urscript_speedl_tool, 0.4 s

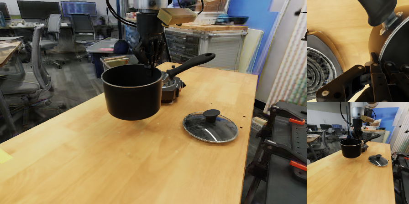R -7 166 531, 0 100 3, -60 3 -80, 4. Camera 331, 1 45 89, 100 -1 0

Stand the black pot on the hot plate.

speedl(in_tool([-0.062, -0.099, -0.026, 0.01, 0.00, -0.33]), a=5)
rq_move(254)
